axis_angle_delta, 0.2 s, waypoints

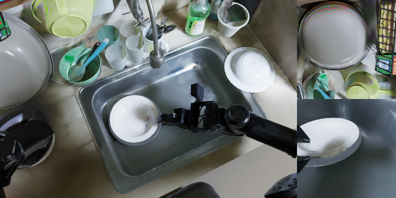R 402 -150 -36, 41 62 -67, -37 -55 -74, 23. L 462 329 257, 93 -27 -27, -27 -96 2, 107. Camera 154 22 987, 32 -15 -94, -41 -91 0

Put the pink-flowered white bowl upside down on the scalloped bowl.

right position: 0.1 -0.1 -0.1; rotation: -0.99 0.09 -0.15 0.3; gripper: 2.3
